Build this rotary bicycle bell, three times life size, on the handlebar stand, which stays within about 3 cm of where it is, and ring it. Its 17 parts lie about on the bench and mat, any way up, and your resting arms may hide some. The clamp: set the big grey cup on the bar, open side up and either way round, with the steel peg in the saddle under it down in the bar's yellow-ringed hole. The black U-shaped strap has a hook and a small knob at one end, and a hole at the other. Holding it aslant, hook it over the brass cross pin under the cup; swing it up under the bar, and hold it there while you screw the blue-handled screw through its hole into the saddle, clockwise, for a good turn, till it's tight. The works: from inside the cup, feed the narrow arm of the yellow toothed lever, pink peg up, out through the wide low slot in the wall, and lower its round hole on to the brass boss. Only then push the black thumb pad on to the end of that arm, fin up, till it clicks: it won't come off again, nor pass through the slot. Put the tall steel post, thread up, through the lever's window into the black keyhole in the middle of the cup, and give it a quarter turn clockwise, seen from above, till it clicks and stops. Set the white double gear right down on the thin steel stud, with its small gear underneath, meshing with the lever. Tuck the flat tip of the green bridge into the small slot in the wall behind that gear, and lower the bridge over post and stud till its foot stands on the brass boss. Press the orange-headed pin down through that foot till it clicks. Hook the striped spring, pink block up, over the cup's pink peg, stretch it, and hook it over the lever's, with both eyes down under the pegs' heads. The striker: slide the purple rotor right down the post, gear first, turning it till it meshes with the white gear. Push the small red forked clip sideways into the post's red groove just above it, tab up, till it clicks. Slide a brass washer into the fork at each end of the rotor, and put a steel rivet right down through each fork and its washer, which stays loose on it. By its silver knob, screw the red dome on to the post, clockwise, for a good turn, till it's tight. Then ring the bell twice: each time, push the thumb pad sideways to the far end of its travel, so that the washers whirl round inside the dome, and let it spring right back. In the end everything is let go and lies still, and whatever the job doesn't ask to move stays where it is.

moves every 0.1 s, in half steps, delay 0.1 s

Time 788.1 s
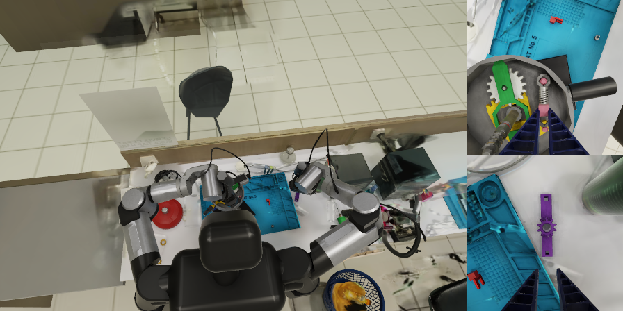C560 R574809374506597525597501474023e600705313 L493780354530594517548501412012e413721326

L489500495
L486498495
L486498493
L484500491
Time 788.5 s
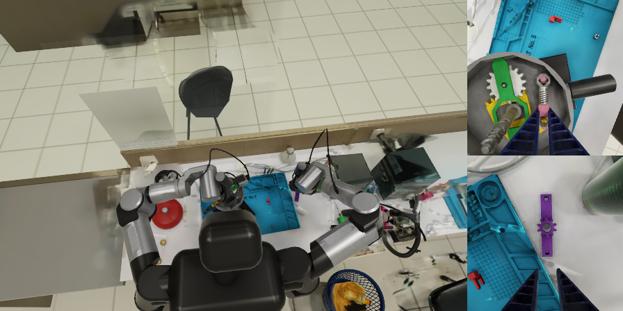C560 R574809374506597525597501474023e600705313 L492780353530594517547501412012e411721326

L484500491500500500490
L487500494
L491500496
L494500498
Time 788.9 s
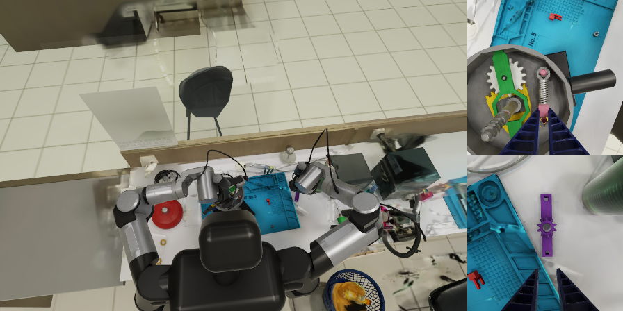C560 R574809374506597525597501474023e600705313 L490780353531594518547501412012e409721325

L496502499
L496502499
L496500499
L496500499
L496502499
L496502499
L496500499
L496500499
L496502499
L496502499
L496500499
L494502498
L492502497
L491502496500502500490
L491502496
L491502496
L491502496500502500490
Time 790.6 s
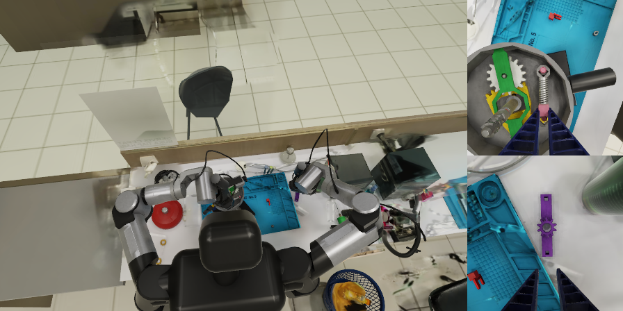C560 R574809374506597525597501474023e600705313 L490780352531593518547501412012e407721324

L492506497502502494490
L492508497505500489490
L492510497506500487490
L492510497505500489490
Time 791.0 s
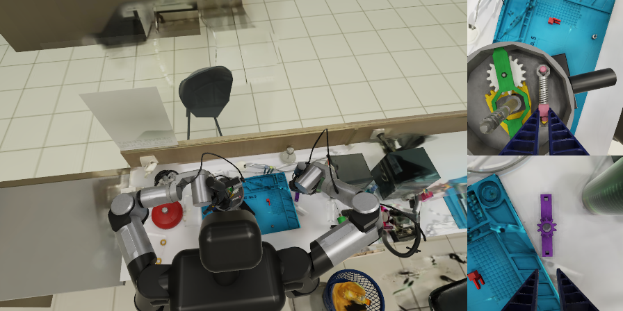C560 R574809374506597525597501474023e600705313 L489781352539589521546501411012e403724322

L492506497502500494490
L492504497
L494502498
L494502498
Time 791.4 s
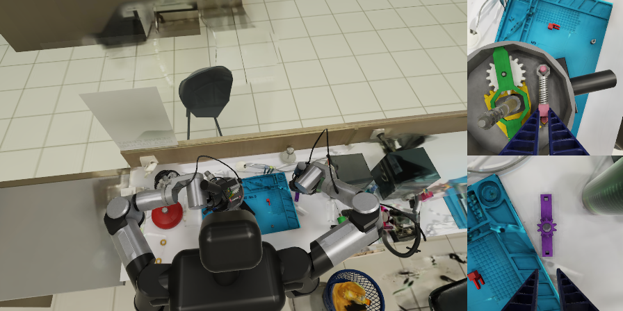C560 R574809374506597525597501474023e600705313 L489781352541588522546500411012e399725320

L494502498
L494502498
L494502498
L494502498
L494502498
L494502498
L494502498
L494502498
L494502498
L494506498502500497490
L496510499506500492490
L499508502503502495490
L502504504500506500490
L505504506
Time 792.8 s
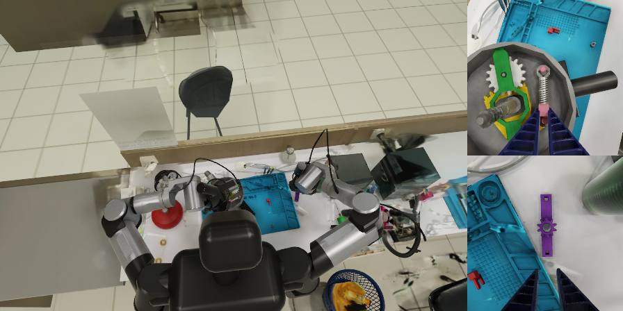C560 R574809374506597525597501474023e600705313 L489782353545586523544501410012e398727319

L504504505499506502490
L503504507499510502490
L499504504499506502490
hold
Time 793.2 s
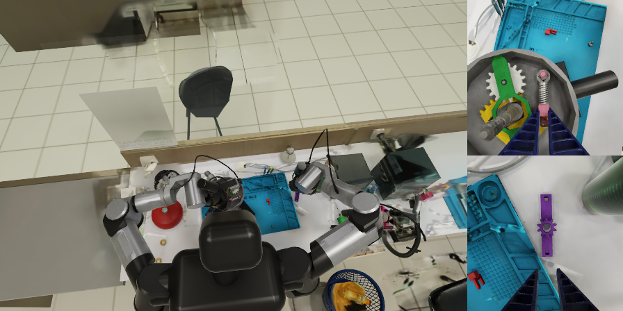C560 R574809374506597525597501474023e600705313 L490782354546586521539501408012e399727319

L497502501
L497502501
L497504501
L497504501
L497504501
L496504499
L496502499
L497502501
L497504501
L496504499
L496502499
L497502501499500502514
L497504501499500502508
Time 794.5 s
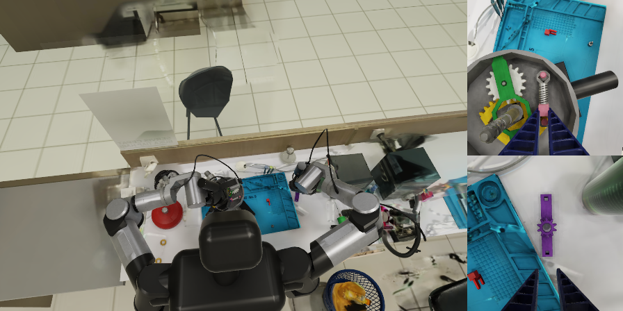C560 R574809374506597525597501474023e600705313 L490782354546586521539501408013e399727319

L498502499500500500505
hold
hold
L499498504
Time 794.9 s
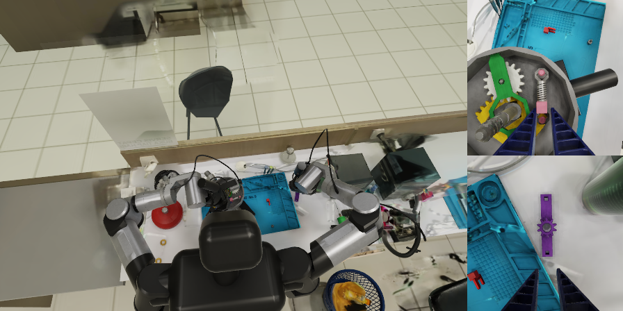C560 R574809374506597525597501474023e600705313 L490783353546587520539501408019e398726319

L499498504
L486468495495496497500
L470436487490494493500
L481438492482490488500
L496458495475486483500
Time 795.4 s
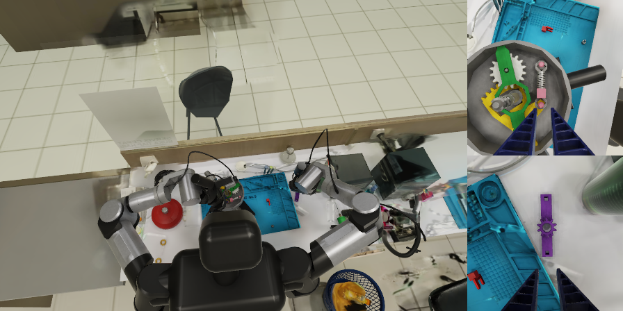C560 R574809374506597525597501474023e600705313 L486775351549586514543491410019e395724317

L501470498472484481500
L501474498471484482500
L501476498469482481500
L501476498469482481500
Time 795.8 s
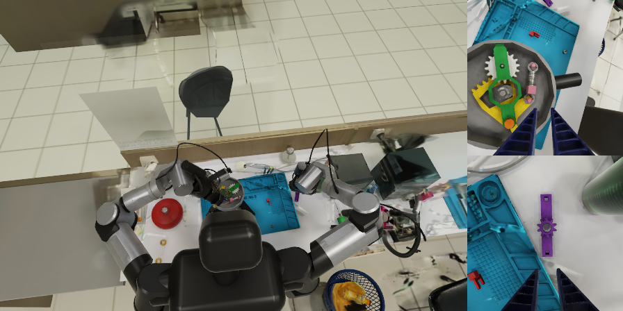C560 R574809374506597525597501474023e600705313 L487769349560580500550463422019e393725316

L501476498469482481500
L503476499471484482500
L501478498471484482500
L502476497469482481500
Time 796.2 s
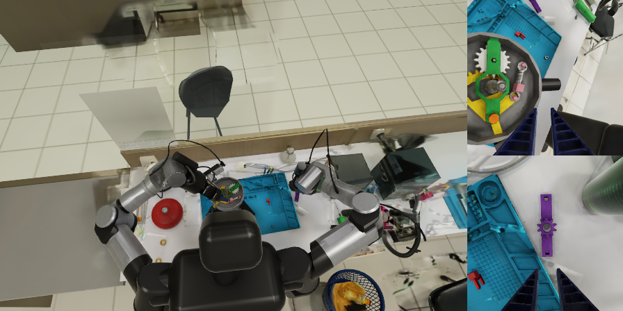C560 R574809374506597525597501474023e600705313 L487765347570571491552440439019e392728314

L502476497469482481500
L501476498470482480500
L503476499470482480500
L500476500469484481500
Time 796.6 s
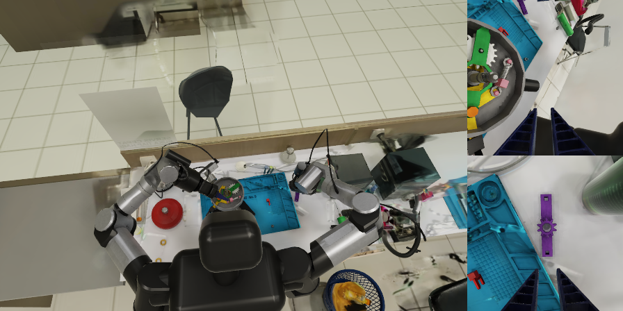C560 R574809374506597525597501474023e600705313 L488761346579559486549424458019e390732312

L500476500471484482500
L501476498471482482500
L502476497469482481500
L502476497469484481500
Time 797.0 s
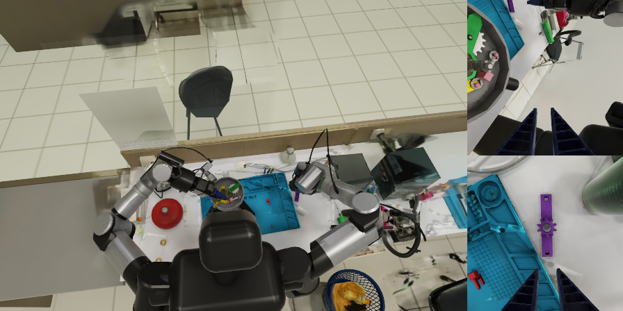C560 R574809374506597525597501474023e600705313 L488756345588545484542411482019e388736308

L501476498469484481500
L501476498470482480500
L499476497471484482500
L501476496471484482500
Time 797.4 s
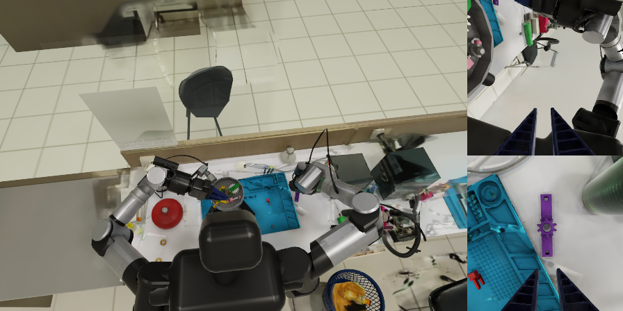C560 R574809374506597525597501474023e600705313 L488751344595528486529405511019e385740304

L500484500483490489500
L500496500495498497500
L502496501
L502496501
